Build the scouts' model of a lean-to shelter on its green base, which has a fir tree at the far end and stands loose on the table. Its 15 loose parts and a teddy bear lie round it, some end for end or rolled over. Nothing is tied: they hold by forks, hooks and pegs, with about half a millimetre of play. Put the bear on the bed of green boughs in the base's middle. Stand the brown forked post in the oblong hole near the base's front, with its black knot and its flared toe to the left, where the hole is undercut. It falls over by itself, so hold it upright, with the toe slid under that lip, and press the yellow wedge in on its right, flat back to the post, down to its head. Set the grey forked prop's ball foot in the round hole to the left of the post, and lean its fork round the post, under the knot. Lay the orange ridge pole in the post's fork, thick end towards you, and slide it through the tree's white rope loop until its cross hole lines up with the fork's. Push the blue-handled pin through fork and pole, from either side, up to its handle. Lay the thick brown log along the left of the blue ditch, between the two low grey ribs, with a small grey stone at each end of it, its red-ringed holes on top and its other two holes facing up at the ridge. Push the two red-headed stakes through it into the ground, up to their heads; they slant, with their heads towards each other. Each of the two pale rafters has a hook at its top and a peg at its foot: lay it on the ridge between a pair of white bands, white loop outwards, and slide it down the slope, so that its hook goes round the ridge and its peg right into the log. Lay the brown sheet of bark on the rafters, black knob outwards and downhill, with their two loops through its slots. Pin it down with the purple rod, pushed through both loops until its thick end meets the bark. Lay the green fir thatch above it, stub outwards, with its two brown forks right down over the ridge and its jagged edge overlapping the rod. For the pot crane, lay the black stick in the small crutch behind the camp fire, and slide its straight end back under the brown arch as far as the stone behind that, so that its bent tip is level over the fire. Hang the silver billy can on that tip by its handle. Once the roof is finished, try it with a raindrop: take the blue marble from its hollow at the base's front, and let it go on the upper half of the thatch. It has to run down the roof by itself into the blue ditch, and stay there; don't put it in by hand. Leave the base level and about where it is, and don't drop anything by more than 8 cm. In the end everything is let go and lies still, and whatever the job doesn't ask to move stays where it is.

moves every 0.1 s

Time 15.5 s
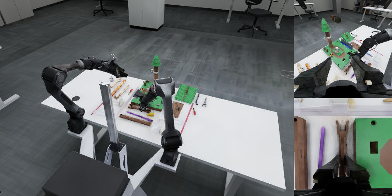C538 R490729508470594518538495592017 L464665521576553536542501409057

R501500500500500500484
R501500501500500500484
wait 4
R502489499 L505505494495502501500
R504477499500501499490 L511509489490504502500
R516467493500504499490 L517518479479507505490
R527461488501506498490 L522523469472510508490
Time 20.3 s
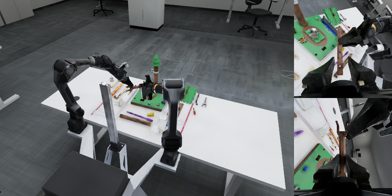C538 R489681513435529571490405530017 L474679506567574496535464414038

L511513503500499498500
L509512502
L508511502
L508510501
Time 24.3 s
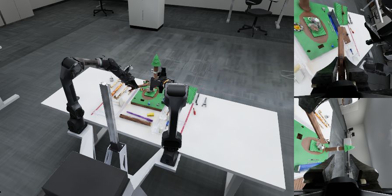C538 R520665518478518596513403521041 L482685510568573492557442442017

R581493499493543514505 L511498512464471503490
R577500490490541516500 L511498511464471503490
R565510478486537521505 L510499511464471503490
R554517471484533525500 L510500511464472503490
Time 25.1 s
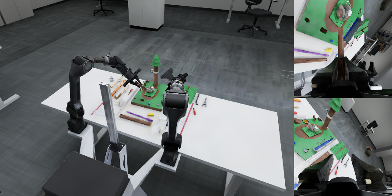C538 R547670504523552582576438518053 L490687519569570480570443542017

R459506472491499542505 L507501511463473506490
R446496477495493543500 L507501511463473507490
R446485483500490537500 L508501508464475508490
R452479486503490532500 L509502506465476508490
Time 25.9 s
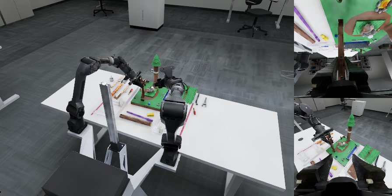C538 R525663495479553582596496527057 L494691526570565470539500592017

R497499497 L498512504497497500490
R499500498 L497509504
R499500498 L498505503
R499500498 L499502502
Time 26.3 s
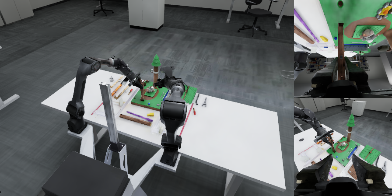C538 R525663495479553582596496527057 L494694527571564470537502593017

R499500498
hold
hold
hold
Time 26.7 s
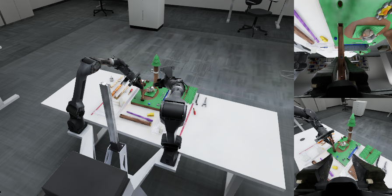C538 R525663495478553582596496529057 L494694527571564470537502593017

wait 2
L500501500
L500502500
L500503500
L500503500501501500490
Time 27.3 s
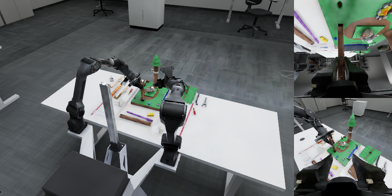C538 R525663495478553582596496529057 L494695527571564471538501593017

L500505500
L501506499
L501508499
L501508498
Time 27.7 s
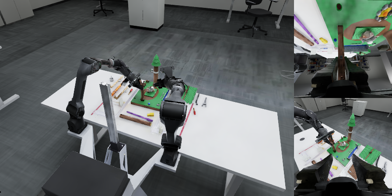C538 R525663495478553582596496529057 L493697527571564471538500593017

L501508498
L502507498
L502506499
L501504499
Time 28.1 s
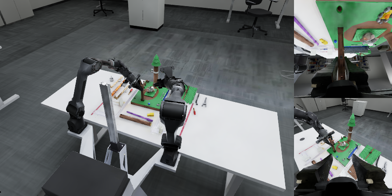C538 R525663495478553582596496529057 L493698527571564471538501593017

L501502499
hold
L502501499
L502500499
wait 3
L501503499
L501507499
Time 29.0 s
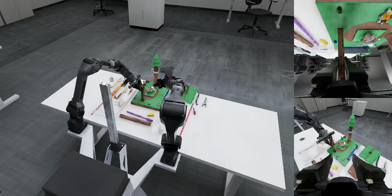C538 R525663495478553582596496529057 L494699527571565471538501593017

L499508501
L497508502
L496506503
L494504502
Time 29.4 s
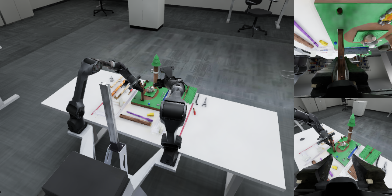C538 R525663495478553582596496529057 L494701527571564470538500592017

L492503502500501501490
L491503503
L492503503
L492503502
L492503502
L492503502
L492503503
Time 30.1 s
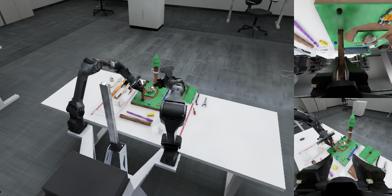C538 R525663495478553582596496529057 L493701527571564470539500592017

L493503502
L493503502
L494502502
L496502501
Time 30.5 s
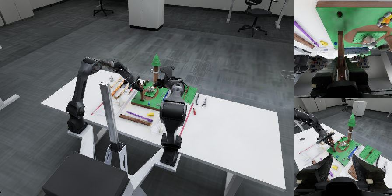C538 R525663495478553582596496529057 L492701528571564470539501592018

L498502500
L501501499
L502501499
L502501499
L501501499
L501500499
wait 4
R495505503499495496500
R490511505497491492500
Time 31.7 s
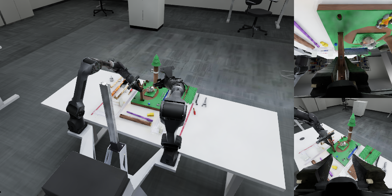C538 R525663495478554581595494530057 L491701528570564470539501592018

R481524509492482486500
R475535512488475481500
R472545511486468478500
R472551508485465477500
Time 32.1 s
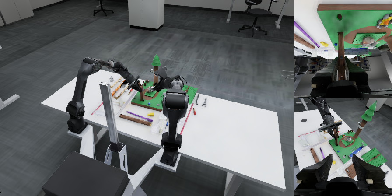C538 R518674499470569566581482556057 L491701528570564470539501592018

R475554503484464477500
R478555500484464477500
R483556496484464478495
R487557494484463478495
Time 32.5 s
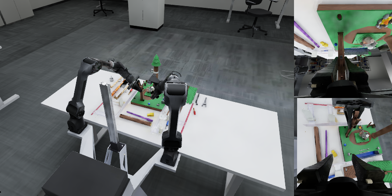C538 R512692499468586539547478586054 L491701528570564470539501592018

R492557491483464479495
R495555490483464480500
R500549490485470483500
R503542491487475486500
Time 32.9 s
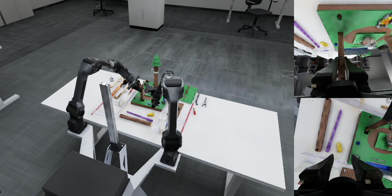C538 R510709497478597513508489599051 L491701528570564470539501592018

R500534494492484491500
R497529496496491496500
R494521498498495498500
R493515499499497499500
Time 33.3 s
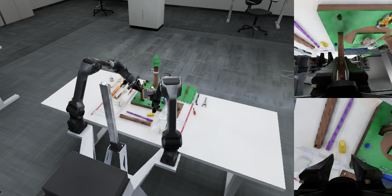C538 R510717495482598504497495600051 L491701528570564470539501592018

R494510500
R496507500
R496506500
R497505500
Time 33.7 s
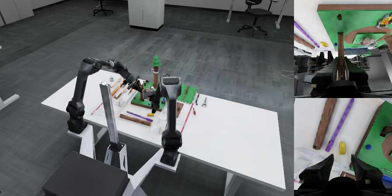C538 R510718495483598504497495600051 L491701528570564470539501592018

R497505500
R498504500
R498502499
hold
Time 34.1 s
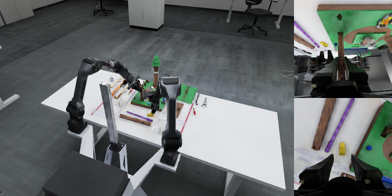C538 R509719495483598504496495600051 L491701528570565470539501592018

hold
hold
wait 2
R499508500
R498515500
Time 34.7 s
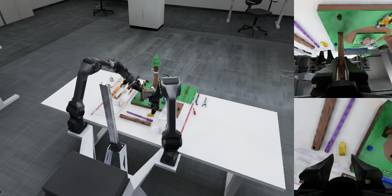C538 R509720495483598504496495600051 L491701528570565470539501592018

R497519500500501500500
R497517500
R497513501
R497510501
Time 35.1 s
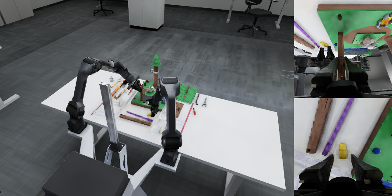C538 R508726495484599504496496600051 L491701528570565470539501592018

R496509501
R496509500
R497507500
R498506500
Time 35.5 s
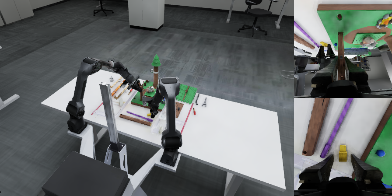C538 R508729495484599504497495600051 L491701528570565470539501592017

R497506501
R497504501500501501479
R498502500500501501479
R498500500500500501489
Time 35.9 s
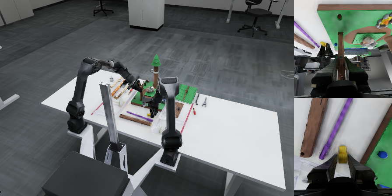C538 R508730495484599504497495600031 L491701528570565470539501592017

hold
hold
hold
R499500501500500501470
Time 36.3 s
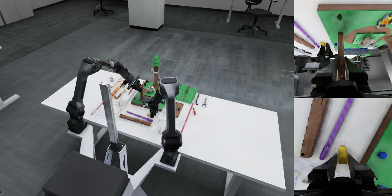C538 R507730495483599504497495600026 L491701528570565470539501592017

R499500501500500501470
R500500500500500500480
R500500501500501500480
R500500501500501500480
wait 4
R500490500
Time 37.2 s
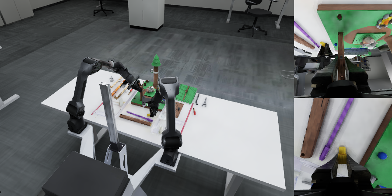C538 R507730495483598504497495600021 L491701528570565470539501592017

R500480500
R495474503500508499490
R490470506500514498490
R482476510500526497490
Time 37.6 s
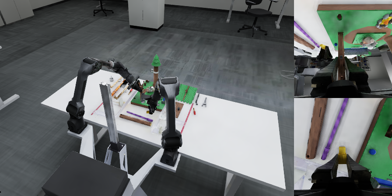C538 R505724497484599506508495600021 L491701528570565470539501592017

R476483512500534498490
R473487513500537499490
R473487515502537500490
R480489515503532501490
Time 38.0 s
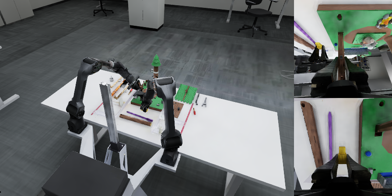C538 R496722499489599508546497589021 L491701528570565470539501592017

R487493514503528502490
R493501511503517502490
R494508507503509501490
R495510504503502500490
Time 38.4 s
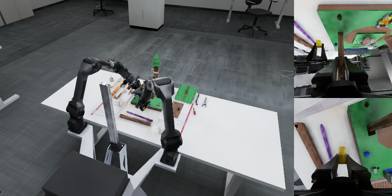C538 R493723502490599512562496578021 L491701528570565470539501592017

R496509501
R498505500
hold
hold
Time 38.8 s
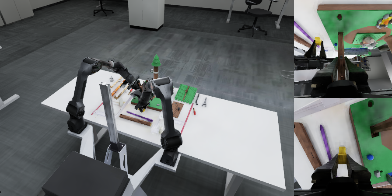C538 R492725502490599513562496579021 L491701528570565470539501592017

hold
hold
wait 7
R501503501
R501507501500500499490
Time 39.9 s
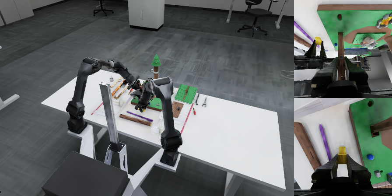C538 R492725502490599514562495578021 L491701528570565470539501592017

R501508501
R501510501
R501512500
R501513500499500498490
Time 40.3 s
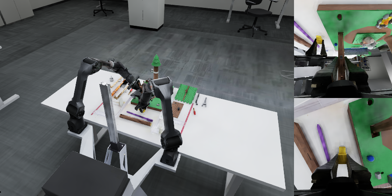C538 R492727502491599514562494578021 L491701528570565470539501592017

R501512499
R501511499
R500508499
R500506499
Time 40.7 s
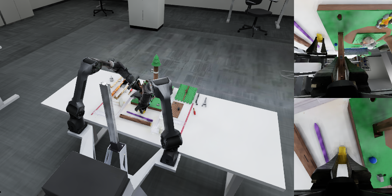C538 R492729503492599514562494578021 L491701528570565470539501592017

R500505498
R501505498
R501505499
R501504499
R500503499
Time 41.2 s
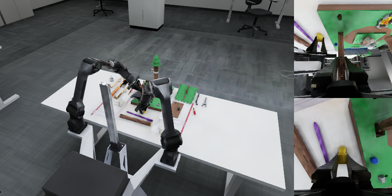C538 R493730502492599514562494578021 L491701528570565470539501592017

hold
hold
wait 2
R500500500500500500509
R501500500
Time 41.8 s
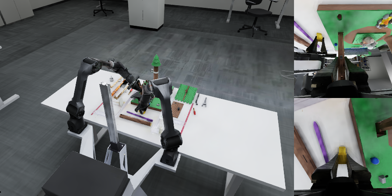C538 R493730502492599514562494578022 L491701528570565470539501592017

R501499500500500500518
R501499500500500500517
R502488499500500500510
R504476498
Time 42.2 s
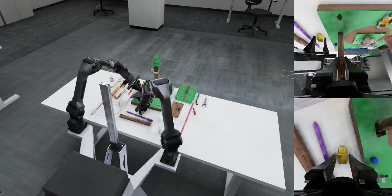C538 R493729502493599514562494578038 L491701528570565470539501592017

R511463496502501500500
R516453496505502500500
R537451496516505500500
R555454494525507499500
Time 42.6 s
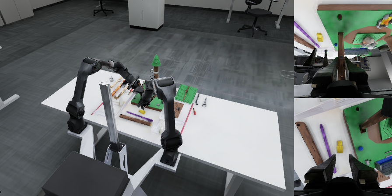C538 R499715500493597524564486575038 L491701528570565470539501592017

R566461493531509497500
R568463495534509494500
R563472506534509493506
R558480516533509492506
